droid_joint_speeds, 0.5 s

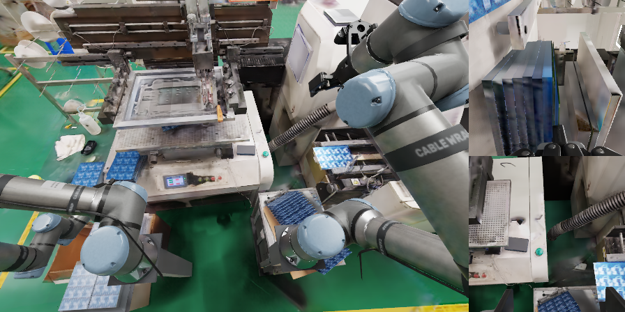R joints -71 -54 -111 -78 82 15, 374 -354 629, 46 2 -89, 3 -100 0, 88. L joints -2 -150 -120 -89 24 87, 385 561 96, 90 -43 -1, 2 0 100, 1. Camera -92 -32 998, 55 -6 -83, -7 -100 2

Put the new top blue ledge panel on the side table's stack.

[0.00, 0.00, 0.00, 0.00, 0.00, 0.00, 0.00, -0.05, 0.14, -0.18, 0.53, 0.07, -0.47, 0.78]
